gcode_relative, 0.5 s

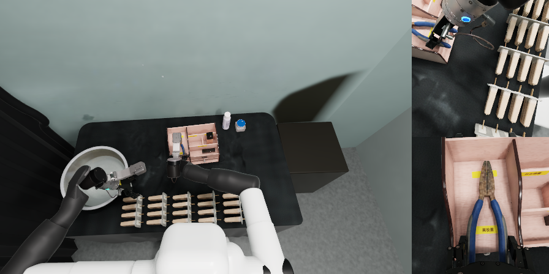R 540 116 110, 58 2 -81, 3 -100 0, 65. L 340 300 208, 12 -35 -93, -94 -33 0, 72. Camera 54 -21 1227, 47 -1 -88, -2 -100 0

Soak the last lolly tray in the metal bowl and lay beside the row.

T1 G91 G1 X-0.2 Y0.3 Z-1.4 A0.0 B0.0 C0.0 S54.2
T2 G91 G1 X0.0 Y0.0 Z0.0 A0.0 B0.0 C0.0 S72.4
